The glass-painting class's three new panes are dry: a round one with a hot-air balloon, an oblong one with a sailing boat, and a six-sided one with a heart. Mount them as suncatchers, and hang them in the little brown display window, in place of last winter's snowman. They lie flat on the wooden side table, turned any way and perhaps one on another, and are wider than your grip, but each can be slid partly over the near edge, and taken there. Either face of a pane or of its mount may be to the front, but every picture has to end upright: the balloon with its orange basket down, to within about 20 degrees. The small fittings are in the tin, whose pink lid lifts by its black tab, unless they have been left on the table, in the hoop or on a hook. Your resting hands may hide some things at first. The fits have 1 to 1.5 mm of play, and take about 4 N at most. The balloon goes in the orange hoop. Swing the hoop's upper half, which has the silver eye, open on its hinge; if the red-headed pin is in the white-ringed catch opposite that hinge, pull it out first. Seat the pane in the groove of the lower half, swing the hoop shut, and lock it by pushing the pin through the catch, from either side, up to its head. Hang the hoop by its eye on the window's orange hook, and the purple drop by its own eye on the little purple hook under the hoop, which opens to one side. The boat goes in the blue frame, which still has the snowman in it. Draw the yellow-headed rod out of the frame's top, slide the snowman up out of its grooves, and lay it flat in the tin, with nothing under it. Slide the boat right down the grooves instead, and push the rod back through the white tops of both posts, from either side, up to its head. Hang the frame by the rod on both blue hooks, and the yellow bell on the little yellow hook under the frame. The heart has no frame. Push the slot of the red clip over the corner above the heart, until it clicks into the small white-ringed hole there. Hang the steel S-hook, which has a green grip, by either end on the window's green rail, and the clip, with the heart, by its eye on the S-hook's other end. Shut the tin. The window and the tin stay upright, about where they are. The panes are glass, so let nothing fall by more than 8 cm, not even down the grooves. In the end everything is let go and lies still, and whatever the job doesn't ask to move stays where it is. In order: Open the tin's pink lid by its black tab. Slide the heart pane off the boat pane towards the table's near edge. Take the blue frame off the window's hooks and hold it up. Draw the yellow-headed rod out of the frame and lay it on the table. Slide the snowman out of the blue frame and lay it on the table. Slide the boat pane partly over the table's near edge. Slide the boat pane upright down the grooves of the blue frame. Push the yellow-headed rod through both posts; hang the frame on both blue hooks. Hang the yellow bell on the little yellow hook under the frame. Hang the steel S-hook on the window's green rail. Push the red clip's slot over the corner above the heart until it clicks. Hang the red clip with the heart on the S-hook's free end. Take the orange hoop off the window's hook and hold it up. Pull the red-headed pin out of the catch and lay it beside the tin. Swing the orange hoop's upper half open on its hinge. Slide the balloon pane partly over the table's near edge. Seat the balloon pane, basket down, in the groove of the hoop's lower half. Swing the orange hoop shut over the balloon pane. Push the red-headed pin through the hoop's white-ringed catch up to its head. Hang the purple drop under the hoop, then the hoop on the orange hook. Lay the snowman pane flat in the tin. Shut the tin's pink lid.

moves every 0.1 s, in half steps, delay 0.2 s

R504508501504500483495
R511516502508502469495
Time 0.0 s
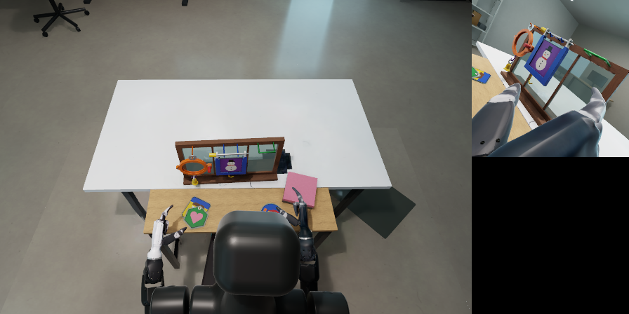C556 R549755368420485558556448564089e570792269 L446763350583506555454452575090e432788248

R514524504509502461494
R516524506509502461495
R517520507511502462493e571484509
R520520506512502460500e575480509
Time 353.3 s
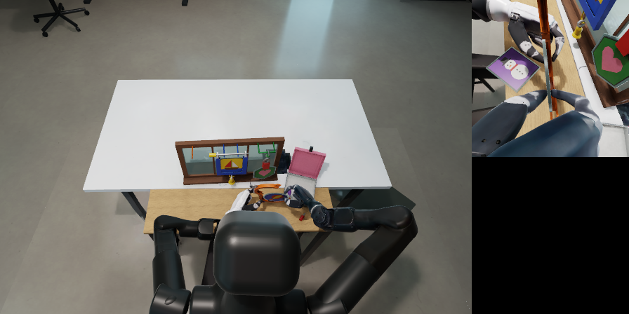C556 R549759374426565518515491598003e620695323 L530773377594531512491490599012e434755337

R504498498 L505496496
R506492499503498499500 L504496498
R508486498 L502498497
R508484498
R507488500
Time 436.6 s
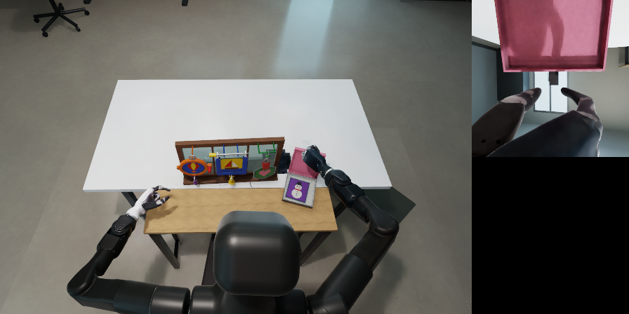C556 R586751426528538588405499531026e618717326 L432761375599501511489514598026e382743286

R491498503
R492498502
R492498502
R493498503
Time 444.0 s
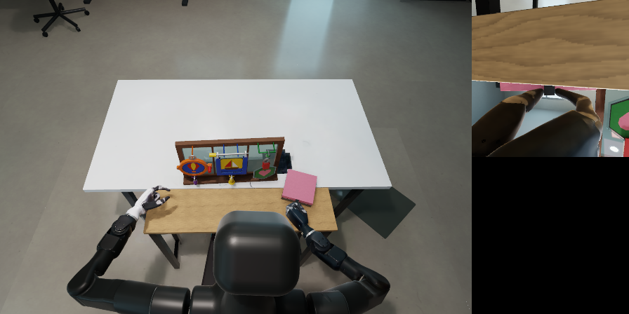C556 R570791381526525593404499528013e620762289 L432761375599501511489514598026e382743286

R503502502
R503502502
R503500502
R503500502
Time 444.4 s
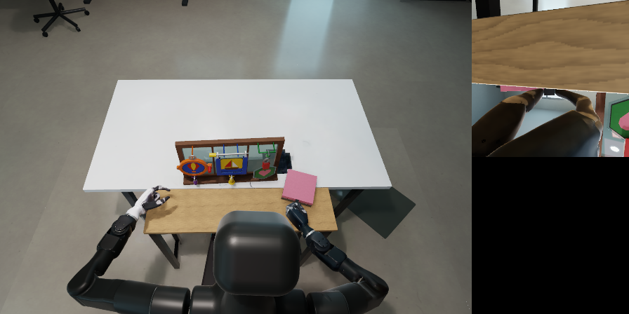C556 R570791381527525593404499528013e619763288 L432761375599501511489514598026e382743286

hold
hold
R502500501500502500512
R502500501500500500512
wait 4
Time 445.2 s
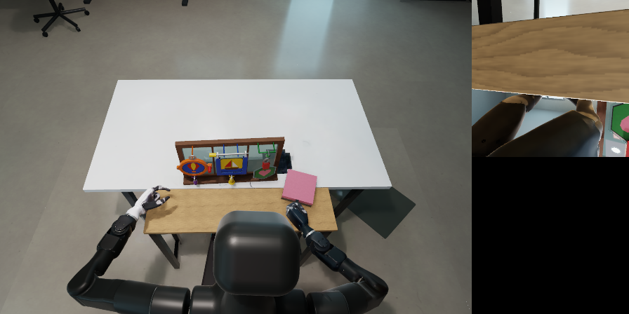C556 R571791381528525593404499529015e619764288 L432761375599501511489514598026e382743286

R499498502500500500515
R497498501500500500515
R497498501500500500509
R498498499
R498500499
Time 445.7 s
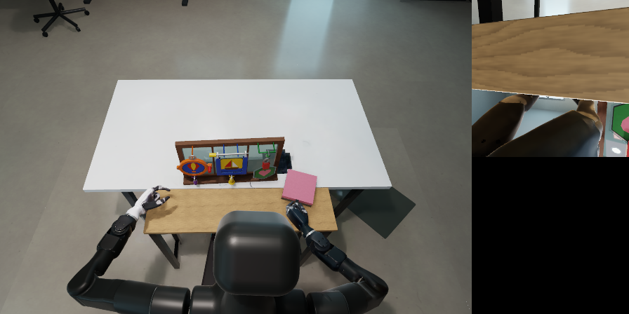C556 R571791381528525593404499529027e619764288 L432761375599501511489514598026e382743286

hold
R494494484
R490488467
R485478450
R490474438
R497464436e522490449
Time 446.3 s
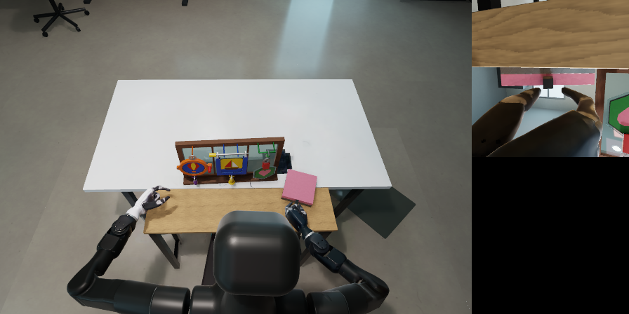C556 R569788377528525593404498529027e620763285 L432761375599501511489514598026e382743286

R504458436e524484449
R509458436
R510458437
R513474463
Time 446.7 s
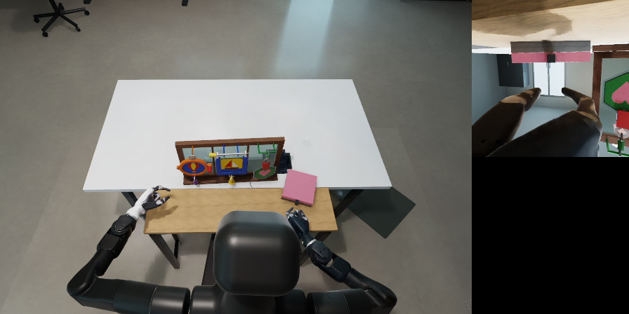C556 R567780365527525593404498529027e624761279 L432761375599501511489514598026e382743286

R509492482
R508504496
R504502498
R502502497
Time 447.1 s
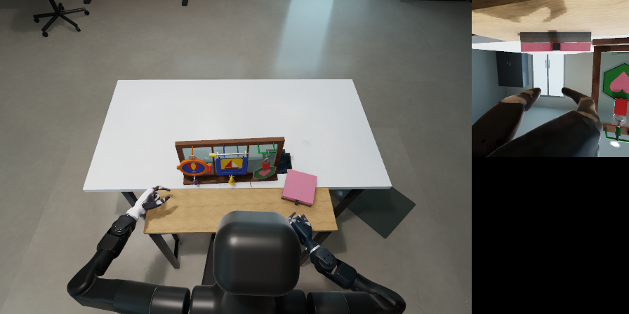C556 R569776361527525593404499529027e627758275 L432761375599501511489514598026e382743286

R502502497
hold
hold
hold
hold
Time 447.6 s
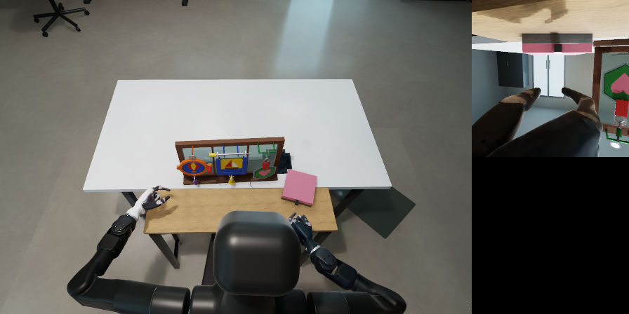C556 R569776361528525593404499529027e627758275 L432761375599501511489514598026e382743286

hold
hold
hold
hold
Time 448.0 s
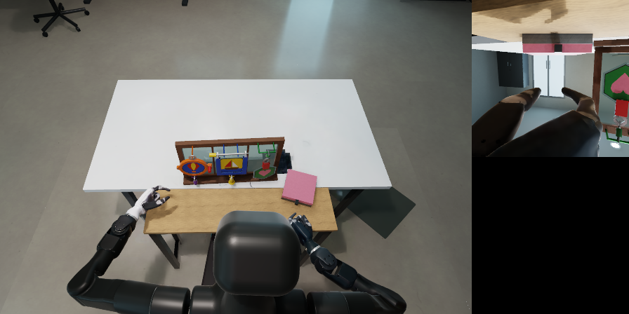C556 R569776361528526593404499529027e627758275 L432761375599501511489514598026e382743286

hold
hold
hold
hold
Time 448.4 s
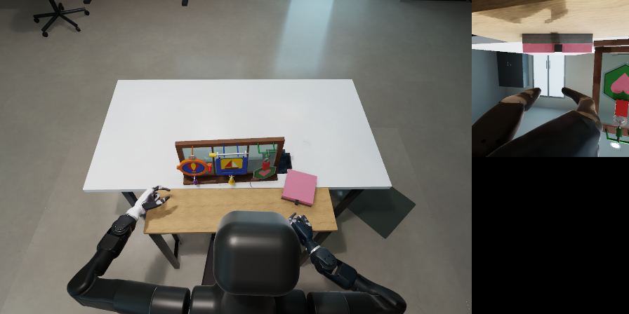C556 R569776361528526593404499529028e627758275 L432761375599501511489514598026e382743286

hold
hold
hold
hold
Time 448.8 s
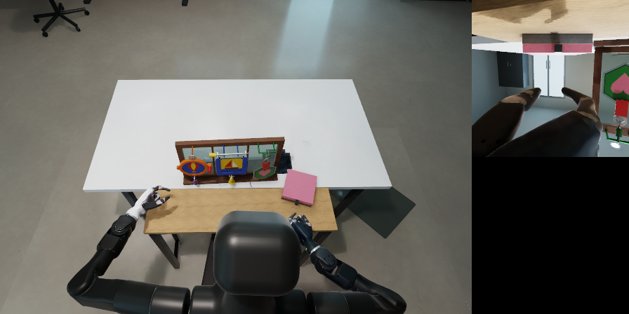C556 R569776361528526593404499529028e627758275 L432761375599501511489514598026e382743286

done
